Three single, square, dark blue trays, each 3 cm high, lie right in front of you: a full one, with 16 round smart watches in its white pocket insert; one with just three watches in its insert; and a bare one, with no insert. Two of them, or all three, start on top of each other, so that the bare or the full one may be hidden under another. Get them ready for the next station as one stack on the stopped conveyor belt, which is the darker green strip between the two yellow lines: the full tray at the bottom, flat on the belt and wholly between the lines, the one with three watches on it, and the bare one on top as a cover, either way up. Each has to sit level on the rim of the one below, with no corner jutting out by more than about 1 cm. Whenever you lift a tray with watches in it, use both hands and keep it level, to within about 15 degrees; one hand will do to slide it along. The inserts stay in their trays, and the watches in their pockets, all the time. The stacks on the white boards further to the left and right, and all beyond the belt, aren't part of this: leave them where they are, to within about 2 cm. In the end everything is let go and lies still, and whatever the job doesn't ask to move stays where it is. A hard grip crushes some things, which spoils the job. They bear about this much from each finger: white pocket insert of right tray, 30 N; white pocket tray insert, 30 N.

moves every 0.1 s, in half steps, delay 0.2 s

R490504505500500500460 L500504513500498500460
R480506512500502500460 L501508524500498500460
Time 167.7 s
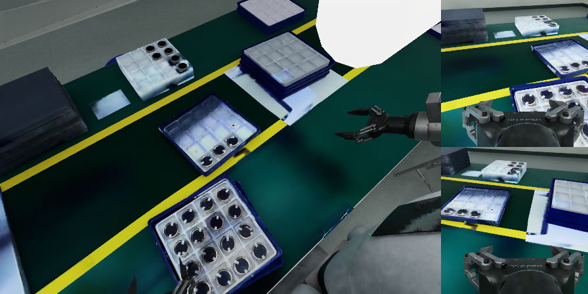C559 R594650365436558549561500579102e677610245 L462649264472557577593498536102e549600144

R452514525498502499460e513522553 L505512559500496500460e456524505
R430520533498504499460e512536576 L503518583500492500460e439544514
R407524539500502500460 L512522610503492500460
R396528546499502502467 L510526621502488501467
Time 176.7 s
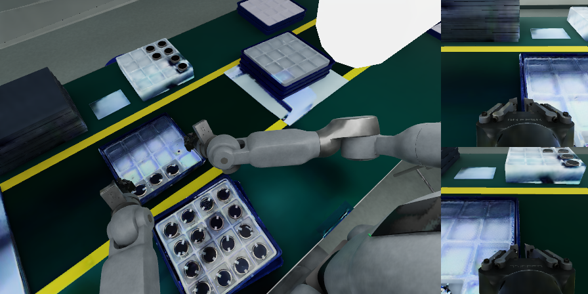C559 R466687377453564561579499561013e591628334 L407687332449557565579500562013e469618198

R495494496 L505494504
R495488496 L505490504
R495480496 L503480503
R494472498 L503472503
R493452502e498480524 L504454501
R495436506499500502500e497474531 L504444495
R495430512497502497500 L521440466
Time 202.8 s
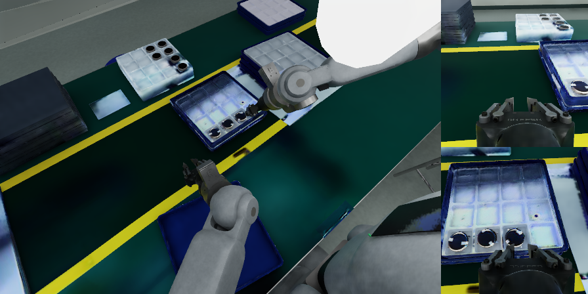C559 R525669387473587542583499555025e630573371 L471670337455558568583500555025e471621201

R493512384500504500500 L492504373499504502500
R495514385 L495506376499506502500
R495518385498504499500 L489506376499504504500e486384417
R496518387 L494512374499504504500e486380436
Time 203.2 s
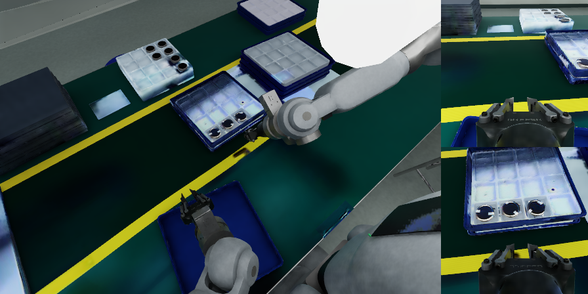C559 R523671364474586543586500552025e621581371 L471672312458558570585498552025e467603179

R495518385500504500500 L494514374499504502500
R498522388 L491516374497506503500
R496524387498504499500 L492520373497506503500
R497524395e355448477 L494524377496504502500
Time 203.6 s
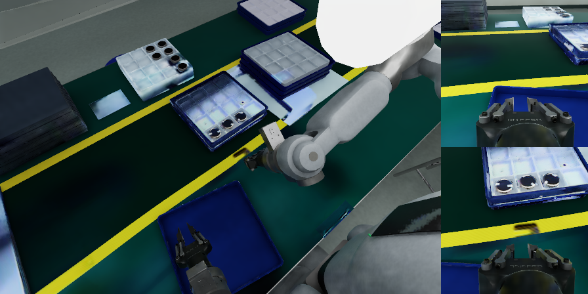C559 R522674341476586544588500548025e605587367 L471674287461557572587498549025e462579168

R491516414506502500500e357446465 L490526384495504503500
R493518437 L489524407
R494518448 L489524423497502503500
R498514472503502500500 L490516450
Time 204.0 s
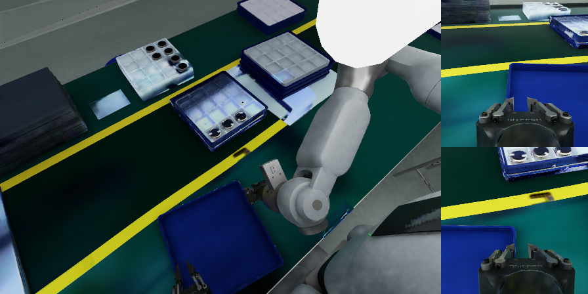C559 R522679319477587543589501545025e581583362 L472678264463557574589498546025e459562169

R497510485 L487514466
R499506502 L488504487
R499504507 L490502494
R501502508 L490498497
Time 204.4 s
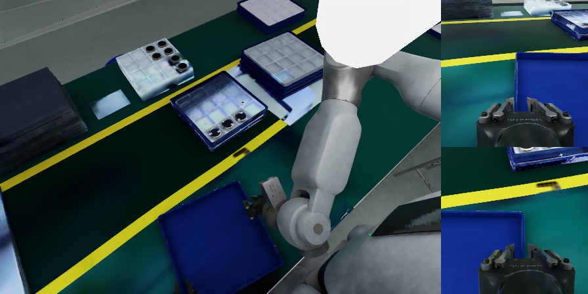C559 R521681311477587544589501545025e570582356 L472681255464557574589499545025e458560170

R501502508 L490498497
R502502507 L490498497
R502502507 L490498497
R500500506 L493498496
R499500504 L496500499
hold
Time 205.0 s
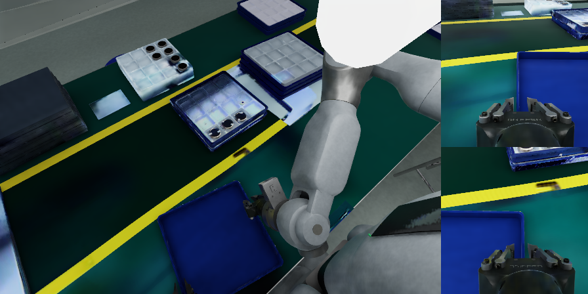C559 R521682312477587544589500545025e570582356 L471681255464557573589499545025e458560170

hold
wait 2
R503504500500504500500 L496506502500504500500
R508510499 L492514504
R507518498 L489518504
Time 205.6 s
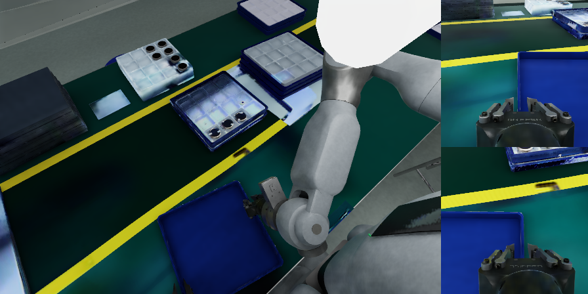C559 R521682312478587545589500545025e570582356 L470681255463557573589500545025e458560170

R504526498 L496522505
R503526500 L497522503
R501522498 L497520503
R501516498e513528498 L497512503
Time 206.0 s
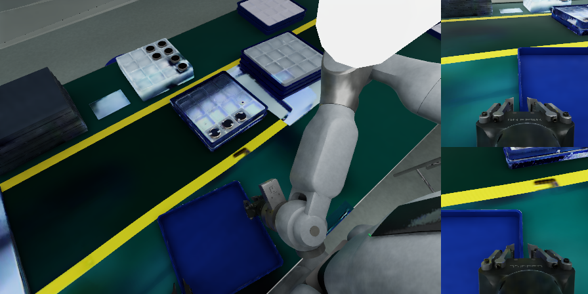C559 R522685312478586545590500543025e571584355 L470685255465558574590500543025e459563169

R501514498e514526499 L499506502
R504510495498502499489 L499502504500502500489
R500502497498502499489 L500500506500502500489
R498500496500500500492 L499498504500500500492
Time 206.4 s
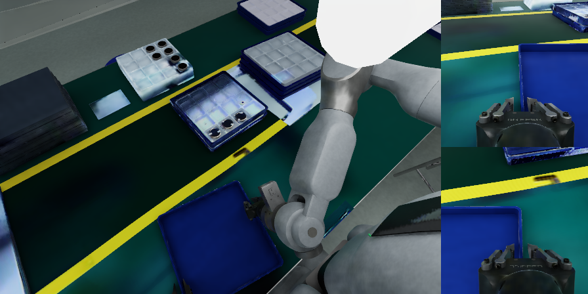C559 R522688313479586545590500543023e572588355 L469688254465558574590500543024e460565168

hold
hold
hold
hold
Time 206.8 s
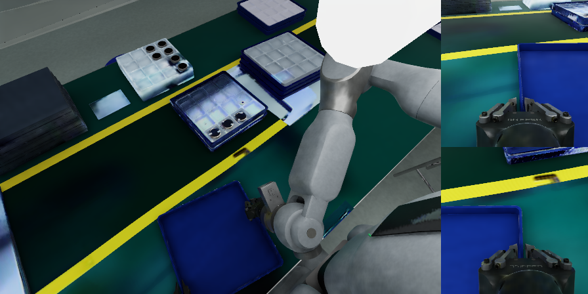C559 R522688312479587545590500543015e572588355 L469688255465558574590500543015e460565168

R500500500500500500485 L500500500500500500485
R500500500500500500485 L500500500500500500485
R500500500500500500493 L500500500500500500493
R500500500500500500495 L500500500500500500495
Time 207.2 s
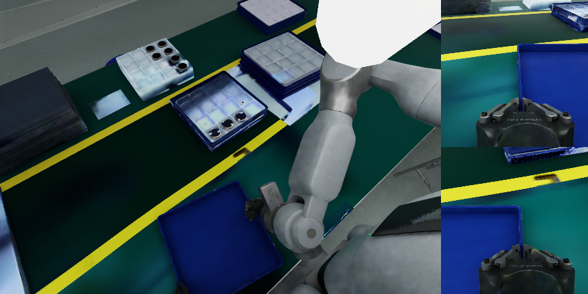C559 R522688312479587545590500543007e572588355 L469688255465558574590500543007e460565168

R500500500500500500495 L500500500500500500495
R500500500500500500495 L501500498500500500495
R500490503 L500490500
R500480503 L502480501
R499454510 L504456508
R499436517 L504438514
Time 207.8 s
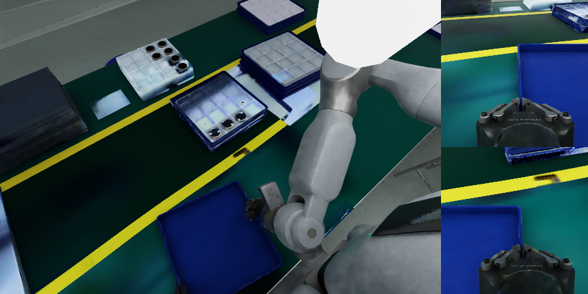C559 R522688312479587545590500543006e572588355 L469687255465558574590500543006e459565168

R496430549500496500495 L506432542501496498495
R495432577 L510434566
R493444604502496501495 L509444591503494500495
R493458617500494503495e606456551 L510458603502492501495
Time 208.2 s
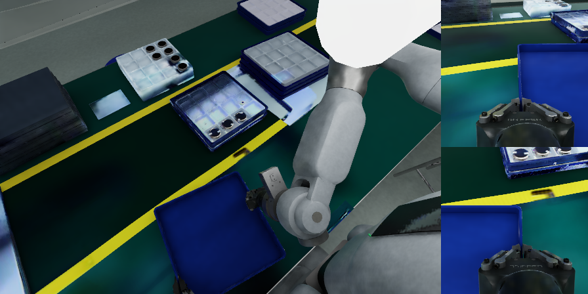C559 R521676318479587544589499545006e575576360 L469675261464558573590500544006e457557171

R495472624502494501495e607458543 L512472610503492500495
R495478624502496501495 L509478610503494500495
R491482626500496500495 L508482611503492500495
R489486627500494503495 L508484611503492500495
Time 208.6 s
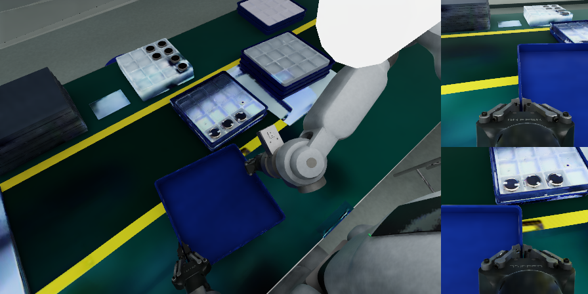C559 R520669341476587543587499549006e595567370 L471668281460558571587501549006e460568169

R489488627500494503495 L508488611503492500495e560666519
R491490626502494501495 L507492613503492500495e566664543
R489492627502496501495 L507494610504492498495
R489496627502494501495e550512500 L507496613503492500495
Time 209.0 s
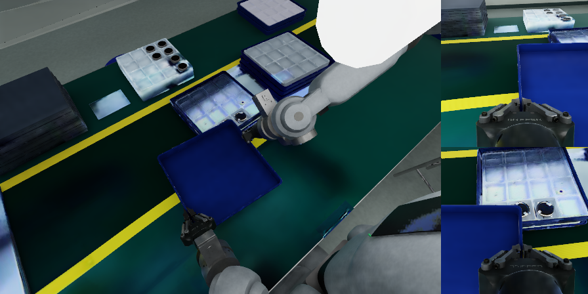C559 R519667366474587541584500554006e611561373 L473667303456558568585501553006e469599172

R491498626502494501495e543522499 L509502610501492498495
R492504621499496502495 L511506608501494498495
R493504607 L508506593501494498495
R494502597502498501495 L510508581500494500495e530548588
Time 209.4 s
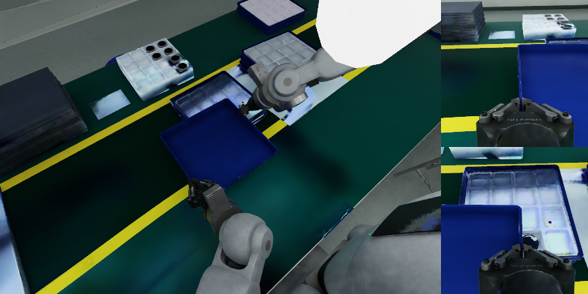C559 R517667391471587540581500559006e619561373 L474666326452557566581501558006e479624190

R495502577502496501495 L508508565
R497504563e501518498 L507510553498498499495
R496502541e500518500 L506508534
R498502527500500500495 L506506521
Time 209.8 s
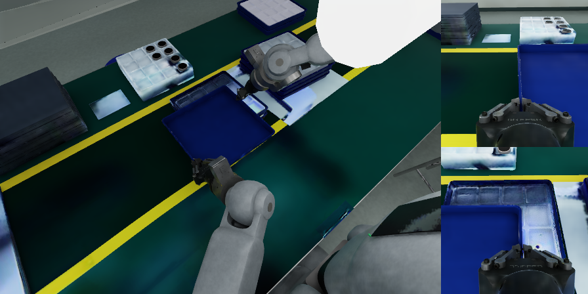C559 R515668408470587539579500561006e620562373 L475667341450557565579500561006e484633206

R500498516 L507504511e493496515
R499496510 L505502504e489494509
R499496504 L504502501
R499496504 L504502501
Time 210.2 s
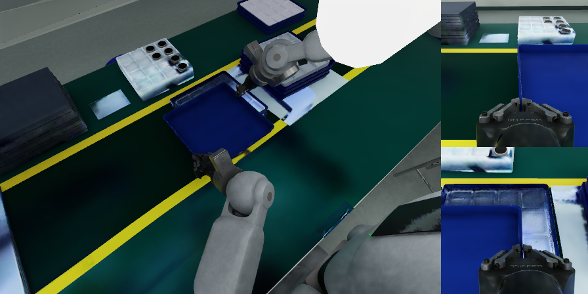C559 R515669412470587538579500561006e620563373 L476667345450558564579500562006e485634211

R499496504 L504502501
R497498503 L504502501
R497498503 L504502501
L503502500
hold
L503502500
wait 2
R499498510 L504502508
R500500518 L501502517
R501500540 L502500538
R502500557 L502502557
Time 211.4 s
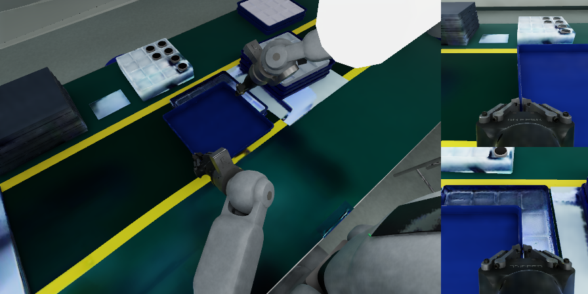C559 R515668413470587539579500562006e619563373 L476667346449557564579501561006e484634213

R504500576 L502502575
R503502586 L500504584e503496583
R502504588 L502506585e500490584
R502506585 L500508584
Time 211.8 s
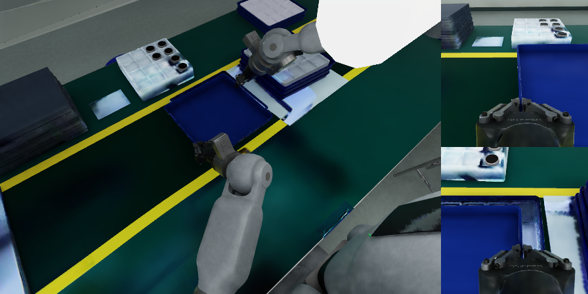C559 R515668426469587539579500562006e617564373 L476667359449557564579500561006e486635224

R503512571 L500514568
R503518558 L500518555
R504522532 L501524530
R504524514 L502526513e487488515
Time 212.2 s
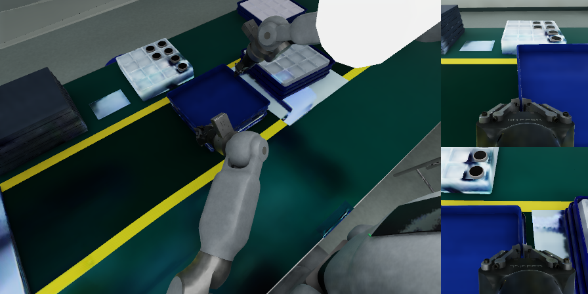C559 R515670441469587539579500562006e611566373 L476669374450557565579500561006e487633238

R503522503e483494499 L500522503e481486507
R499516502e484490500 L497514500
R500504503 L499506502
hold
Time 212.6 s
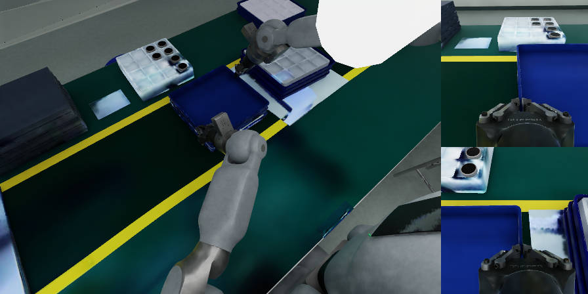C559 R515674444470587539579500561006e607567372 L476673377450558564579500561006e486632242

hold
hold
R500500500502500501521 L500500500502498501521
R500500500502500501521 L500500500500498500521
R504502495498500499516 L498500499501498498516
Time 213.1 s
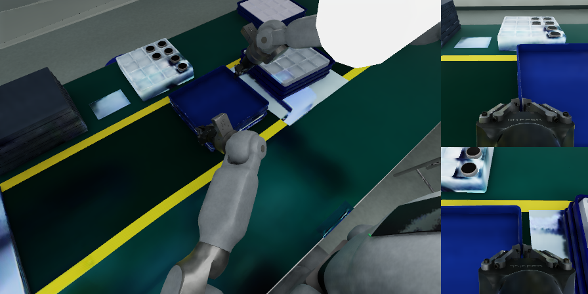C559 R515674445469587539579500561007e606567372 L476674377450557565579500561008e486632242

R502506491498500499505 L493498499500498500505
R500504494 L493498499
R500502494 L496498499
hold
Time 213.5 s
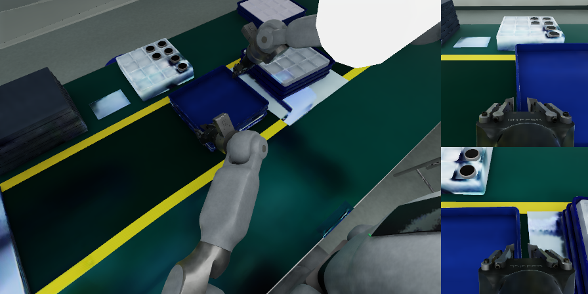C559 R515674445470586540579500561025e606567372 L477674377450558565579500561026e486632242

R500496500 L497494500
R500492500 L497490500
R500484500 L500482500
R500480500 L502478501
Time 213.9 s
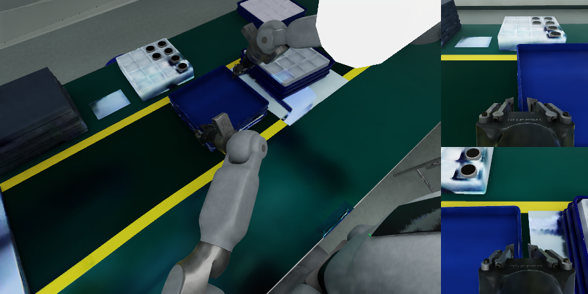C559 R515674445469586540579500561025e606566372 L476674377449558564579500562026e486632242

R500466500e503466503 L500464500e479484503
R501454498e507458501 L500452497e475482505
R535440490 L504438467
R566438477 L511438434
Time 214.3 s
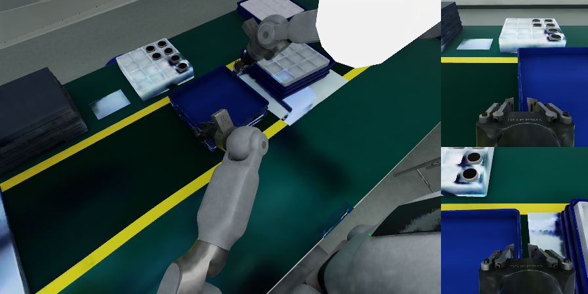C559 R516669445469587540579500561025e609562373 L476668377449558564578500562026e484630242

R585454470 L513450414
R586468463 L515460411
R574482465 L516476422
R560488472 L513480438
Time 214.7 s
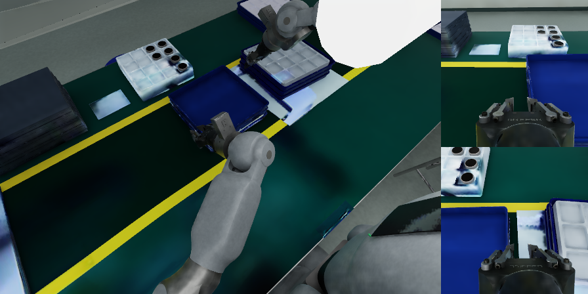C559 R527658442470586540580500561025e621554373 L476659365449558563578501562026e480629235

R535492480e533476491 L511488459
R525496489e516476493 L506492474
R511496493 L505496488
R503498497 L501500496
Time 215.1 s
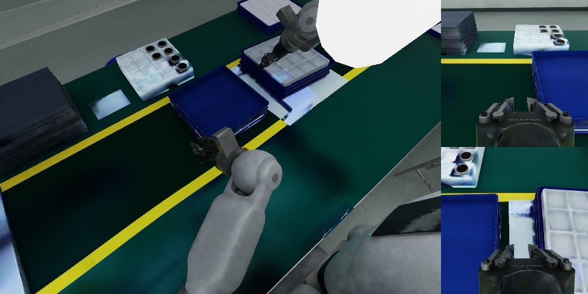C559 R540656437470587540579500561025e635549371 L478655351449558564579501562026e477629223

hold
hold
hold
hold
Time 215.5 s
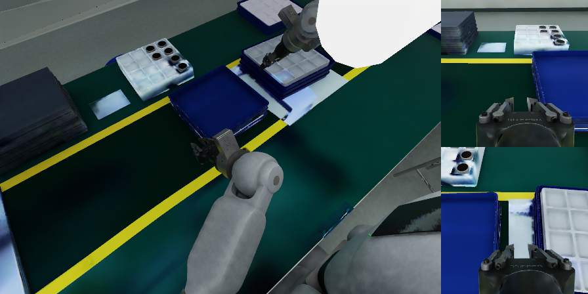C559 R541656436470587540579500561025e636548370 L478655350449558564579500562026e477629222

hold
hold
hold
hold
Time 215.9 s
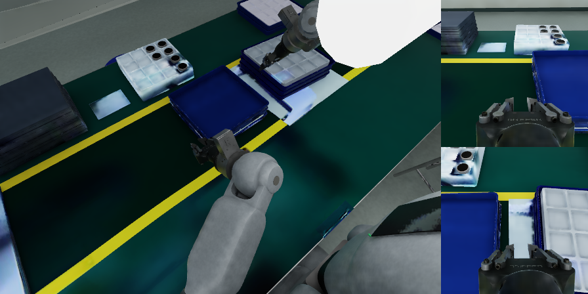C559 R541656436469587540579500561025e636548370 L478655350449558564579500562026e477629222

hold
hold
hold
hold
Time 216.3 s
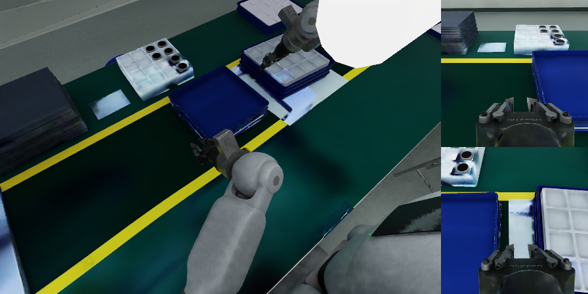C559 R541656436469587540579500561025e636548370 L478655350449558564579500562026e477629222

hold
hold
hold
hold
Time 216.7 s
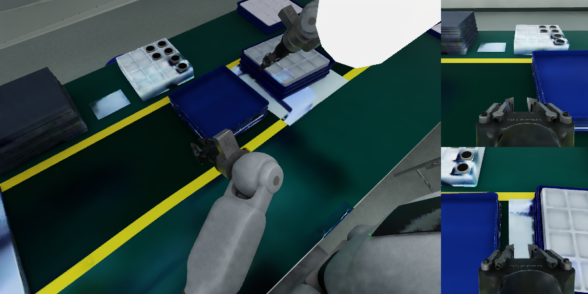C559 R541656436469587540579500561025e636548370 L478655350449558564579500562026e477629222

done
